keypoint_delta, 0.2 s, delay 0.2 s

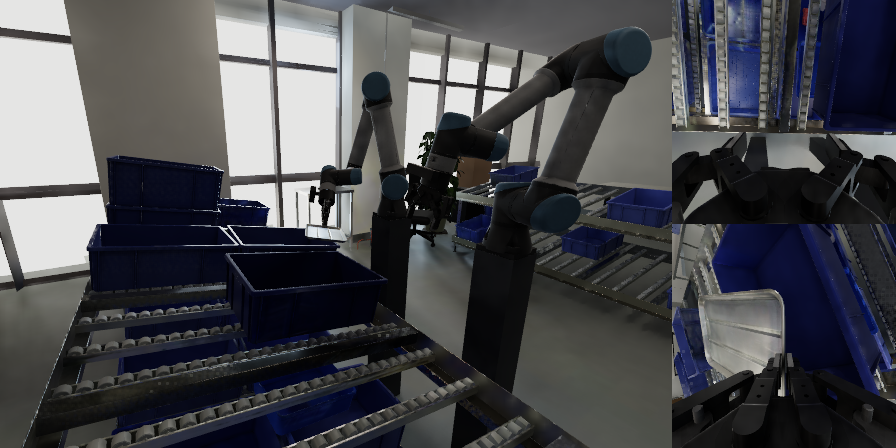R -47 338 1272, -5 68 -73, -15 72 68, 5. L 245 227 871, -23 97 6, -54 -18 82, 85. Camera 670, 0 26 97, 100 0 0

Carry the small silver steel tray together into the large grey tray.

R472500604404492524421487514 L501497498
